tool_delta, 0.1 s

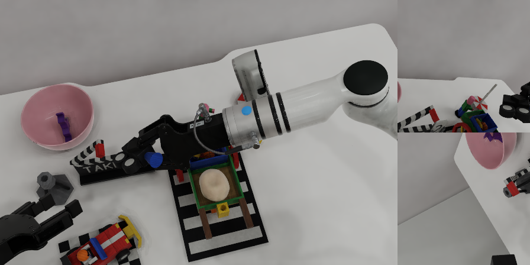R -86 552 254, -94 30 -14, 34 86 -39, 24. L -192 537 166, 58 41 70, 78 -54 -32, 59. Camera 804, 0 89 46, 100 0 0

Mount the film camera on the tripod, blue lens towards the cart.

R485509497506499514476 L470518502495514495501
